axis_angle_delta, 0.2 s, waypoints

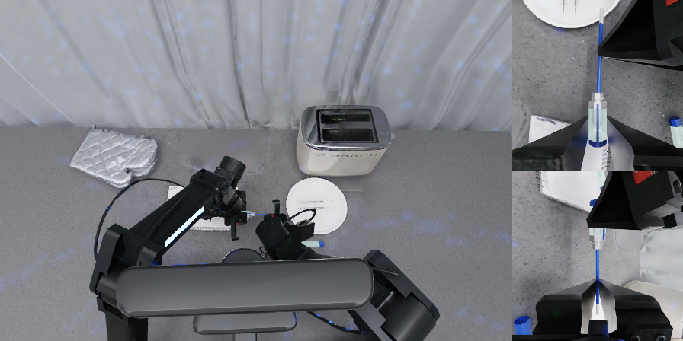R 357 -62 101, 75 10 -65, 66 -6 75, 3. L 369 11 104, 5 -27 -96, -100 1 -6, 18. Camera 70 -19 929, 47 -1 -89, -6 -100 -2

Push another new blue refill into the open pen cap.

right position: 0.0 0.7 0.1; rotation: 0.73 -0.01 0.68 1.5; gripper: 0.0
left position: -0.1 -0.3 0.1; rotation: -0.91 0.35 -0.20 0.6; gripper: 0.0
